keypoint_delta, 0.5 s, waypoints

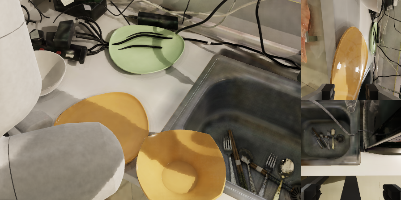R 451 379 259, 1 100 5, 86 1 -51, 78. L -209 669 459, 61 46 65, 24 -88 40, 39. Camera 733, 1 74 67, 100 -1 0

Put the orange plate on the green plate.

L499550476498460512502476525
